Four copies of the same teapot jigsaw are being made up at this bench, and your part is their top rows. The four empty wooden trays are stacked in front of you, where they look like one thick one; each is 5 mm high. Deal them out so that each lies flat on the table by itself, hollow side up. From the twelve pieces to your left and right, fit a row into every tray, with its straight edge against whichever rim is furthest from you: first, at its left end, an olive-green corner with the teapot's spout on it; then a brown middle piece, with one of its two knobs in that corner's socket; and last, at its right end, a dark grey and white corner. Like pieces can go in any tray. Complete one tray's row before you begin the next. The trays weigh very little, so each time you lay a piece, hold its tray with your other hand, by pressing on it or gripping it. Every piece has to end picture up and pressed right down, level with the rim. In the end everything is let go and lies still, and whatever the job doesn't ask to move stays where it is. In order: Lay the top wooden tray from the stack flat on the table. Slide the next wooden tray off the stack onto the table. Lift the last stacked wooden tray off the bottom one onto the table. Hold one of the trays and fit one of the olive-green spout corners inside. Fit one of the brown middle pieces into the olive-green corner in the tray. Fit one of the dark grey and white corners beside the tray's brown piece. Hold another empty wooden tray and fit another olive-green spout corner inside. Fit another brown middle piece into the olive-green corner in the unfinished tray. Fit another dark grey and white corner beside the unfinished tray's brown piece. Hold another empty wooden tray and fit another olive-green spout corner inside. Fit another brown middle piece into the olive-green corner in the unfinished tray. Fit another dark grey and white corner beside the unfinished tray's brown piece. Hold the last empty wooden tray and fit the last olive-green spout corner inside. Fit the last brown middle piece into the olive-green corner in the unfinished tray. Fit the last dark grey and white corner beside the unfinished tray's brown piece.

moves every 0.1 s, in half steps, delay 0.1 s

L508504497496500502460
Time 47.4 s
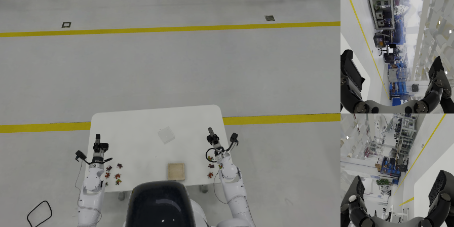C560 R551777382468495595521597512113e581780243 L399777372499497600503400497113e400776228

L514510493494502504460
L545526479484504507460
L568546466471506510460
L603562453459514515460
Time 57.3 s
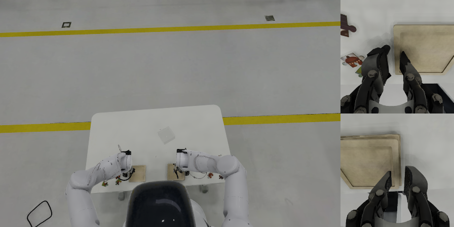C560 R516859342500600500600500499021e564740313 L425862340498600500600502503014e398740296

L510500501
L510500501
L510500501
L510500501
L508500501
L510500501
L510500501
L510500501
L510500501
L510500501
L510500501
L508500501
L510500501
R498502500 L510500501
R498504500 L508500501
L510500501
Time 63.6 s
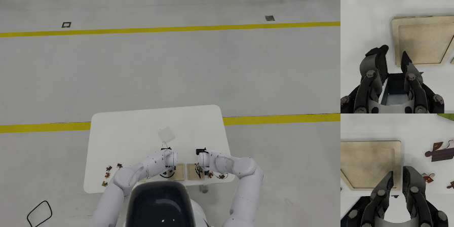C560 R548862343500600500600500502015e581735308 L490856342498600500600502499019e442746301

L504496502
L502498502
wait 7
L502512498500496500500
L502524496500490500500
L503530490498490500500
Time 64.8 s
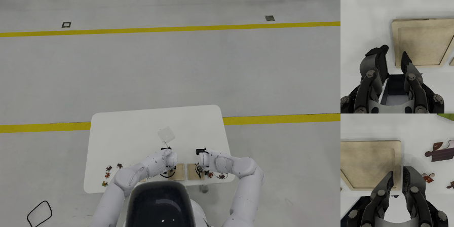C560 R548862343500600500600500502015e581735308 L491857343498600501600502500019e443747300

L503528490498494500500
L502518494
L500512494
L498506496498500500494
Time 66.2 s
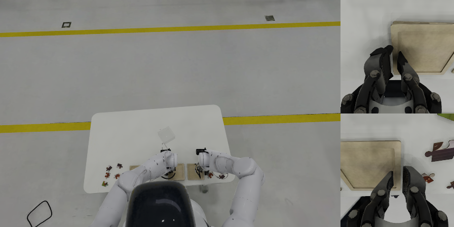C560 R548862343500600500600500502015e581735308 L491861342499600500600501504006e446750298

hold
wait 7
R498492500 L500494500
R498486500 L498488500
R505474514500478500520 L462478503
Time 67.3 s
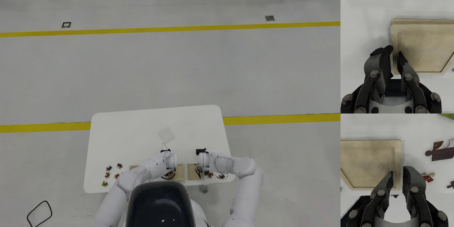C560 R548861343500600499600500503015e581735309 L491861341499600499600501504006e444749299

R514464531502458502520 L425470505
R527470552502434500512 L391482507
R536482561502416500500 L383496506
R542492569502412498500 L388516503
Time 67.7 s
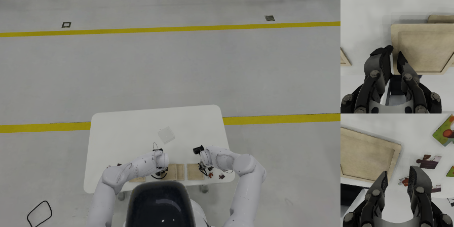C560 R552857348498600499591502541034e579730311 L476857341499600500600501504006e428745302

R546496567502412496500 L394526501
R542502565502414498500e472524504 L436522500
R538506561502416498500e470538500 L474516498
R525506544502446500500 L498510502
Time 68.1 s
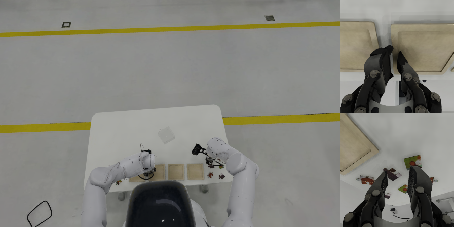C560 R560857361499600499546501589034e573732313 L459861341499600500600501504006e416745301

R512502527502470498500 L498508504
R505500512502486498500 L500504504
R500498506
R498498502 L500500502500500500514
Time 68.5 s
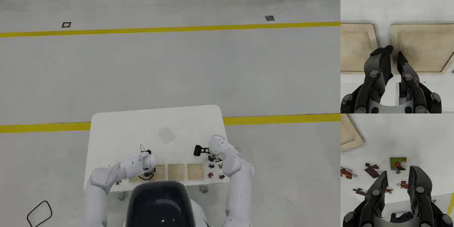C560 R563858365500600500526500596034e570736312 L459862341499600500600501504006e417746301

R496498502 L500500502500500500510
R496498502 L500500502500500500507
R498498504
R498498504
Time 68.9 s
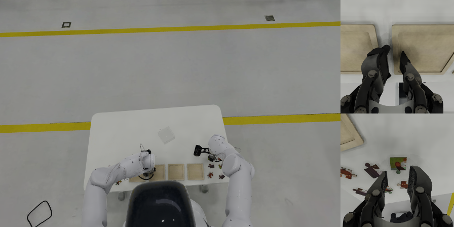C560 R563858365500600500526500596034e569736312 L459862341499600500600501505014e417746301

R498498502
hold
hold
hold
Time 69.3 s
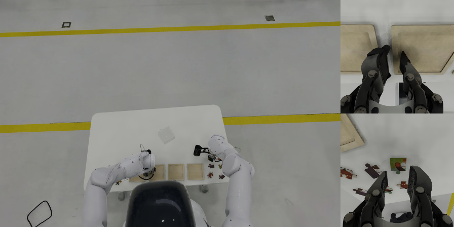C560 R563858365500600500526500597034e569736312 L459862341499600500600501505014e417745301

hold
R500510500 L500492500
R502520500500502502500 L502484500
R500526496 L526472498501494492486
R500526496 L552464499503486484486
R498518498 L597472494506476468495
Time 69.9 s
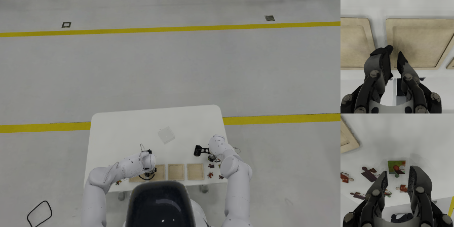C560 R564861366499600500527500596034e568740311 L463859340502600500600498507003e415746300

R498510498 L631486487507468458500
R498504498 L646496476507466454500
R498504498 L650498476509466454500
R498504498 L652502472513464455500
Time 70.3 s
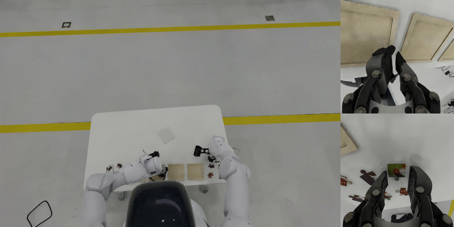C560 R564862366500600500527500596034e567742311 L489856339530595511591468528000e415754294

R498504496 L652506472515464455500
R498504496 L644514468515468459500
R498504496 L630518473516470465500
R498502496 L586516480511480479500
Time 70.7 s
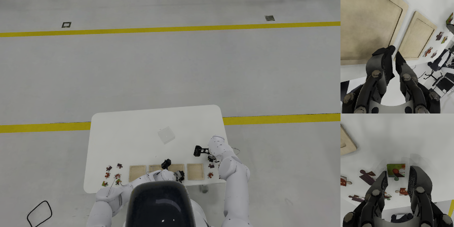C560 R564862366500600500527500596035e566742311 L519857336552579533567438541000e423768283

R498502496 L547512483505488488500e540524467
R498504496 L514506501502494496500e517512481
R498504496 L502504500
R498504496 L498500504
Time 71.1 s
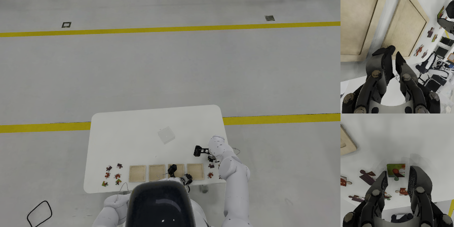C560 R564862366500600500527500596035e567742311 L529858334555573540559431543000e431773276

R498504496
R498502496
R498502496
R498504496
R498504496
R498504496
R498504496
R498502496
R498502496
R498504496
R498502496 L498506500
L496514502
R498502496498502500493 L496516498
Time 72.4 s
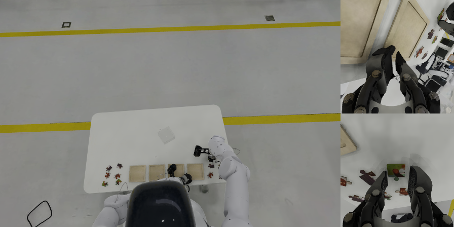C560 R564862366500600500527500596035e567742311 L528859334555573541559432543000e432773276

R498500496498502500493 L498516496
R498500498500500500490 L502514494
R500500500500500500493 L502510494
R502500500500500500495 L502506494
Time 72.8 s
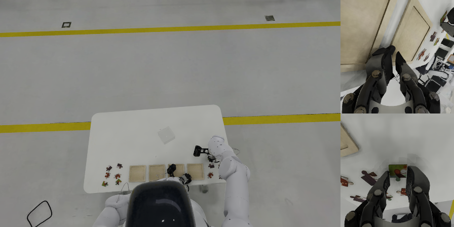C560 R563862365499600500528501596026e567742311 L528861335555573541559431543000e433773276

L501506492
L499506492
L499504492
R502500500500500500507 L501504492
L498504494
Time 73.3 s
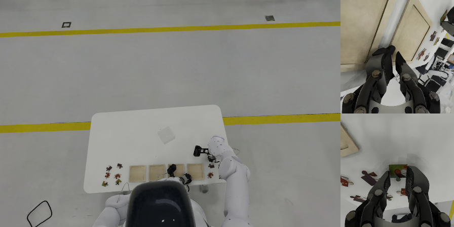C560 R563862365499600500528501596026e567742311 L528861335555573541559431543000e433773276

L498504496
L498504496
L498504498
L498504498
L498504498
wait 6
R498492500 L498502500
R498484498 L500500500
R471470490500528500500
R445460482500554500500
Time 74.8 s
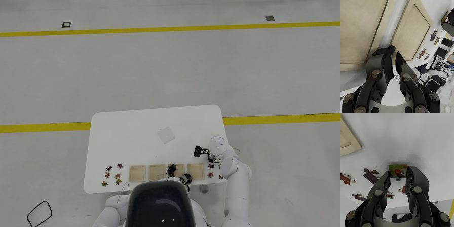C560 R563861364500600500532500595025e568740311 L528861335555573541559431543000e433773276

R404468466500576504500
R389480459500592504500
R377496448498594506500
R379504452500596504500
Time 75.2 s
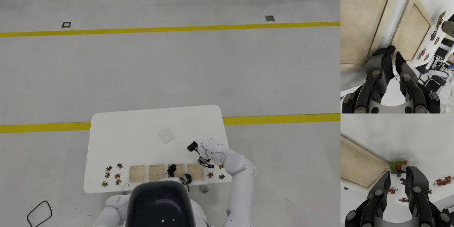C560 R547857358501600501581499559024e571734312 L528861335555573541559431543000e433773276

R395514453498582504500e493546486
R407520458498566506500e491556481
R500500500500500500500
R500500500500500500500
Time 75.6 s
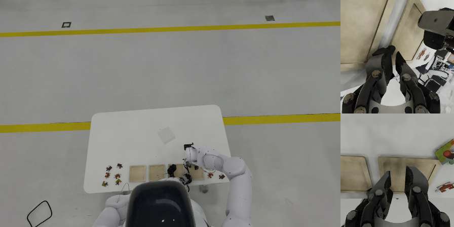C560 R531859351500600500599500514023e570741310 L528861335555573541559431543000e433773276

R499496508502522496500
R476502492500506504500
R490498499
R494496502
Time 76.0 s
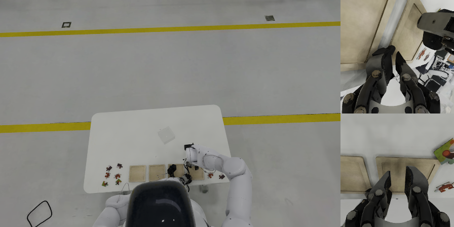C560 R532859351502600501600498509023e570741310 L528861335555573541559431543000e433773276

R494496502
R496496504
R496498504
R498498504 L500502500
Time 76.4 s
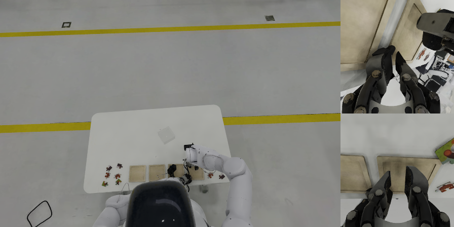C560 R531859351501600501600499509023e570741310 L528862335555573541559431543000e433773276

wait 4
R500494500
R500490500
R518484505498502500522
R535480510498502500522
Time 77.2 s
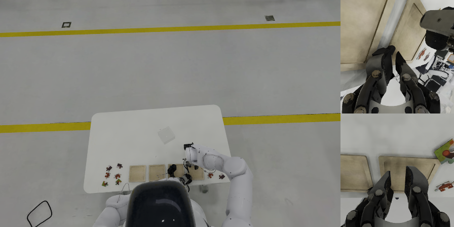C560 R531858352501600501600499509027e571740310 L528862335555573541559431543000e433773276

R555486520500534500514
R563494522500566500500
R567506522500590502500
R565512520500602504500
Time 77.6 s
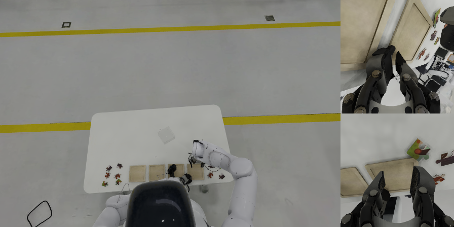C560 R541855356501600501597499476044e577740308 L528862335555573541559431543000e433773276

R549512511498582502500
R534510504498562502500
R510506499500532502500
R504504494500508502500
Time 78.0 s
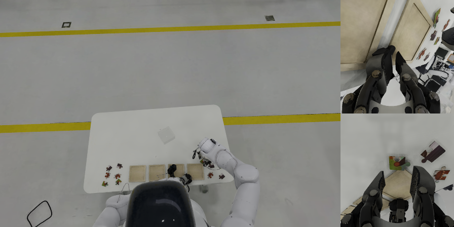C560 R550856360500600501572500430044e581747303 L528862335555573541559431543000e433773276

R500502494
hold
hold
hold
